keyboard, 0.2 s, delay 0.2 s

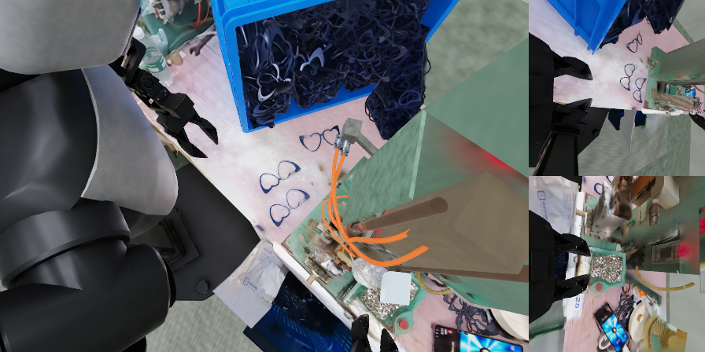R 258 724 -154, 38 79 47, 78 0 -63, 44. L -157 759 298, 51 79 -34, -56 0 -83, 44. Camera 858, 0 96 27, 100 0 0

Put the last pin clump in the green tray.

R> d1 f1 x1 L> x1
